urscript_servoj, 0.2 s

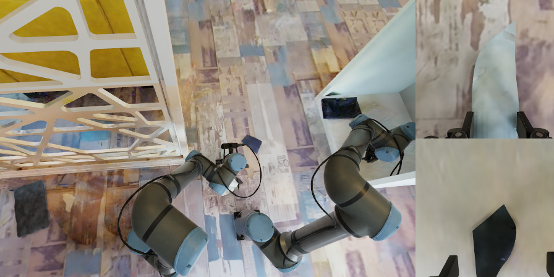R joints -143 -124 -77 -69 92 37, 319 -887 120, 0 0 -100, -100 1 0, 88. L joints -132 -108 -121 -31 100 -41, 342 -170 45, 27 0 -96, 0 -100 0, 48. Camera 60 3 1210, 34 -7 -94, -9 -100 4
servoj([-2.4971, -2.1617, -1.3512, -1.2075, 1.5991, 0.6512]) # right
rq_move(0) # right
servoj([-2.3021, -1.8869, -2.1118, -0.5347, 1.7491, -0.7158]) # left
rq_move(115) # left

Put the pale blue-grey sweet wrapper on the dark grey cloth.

servoj([-2.3070, -1.8504, -2.1045, -0.5764, 1.7503, -0.7207]) # left
rq_move(231) # left
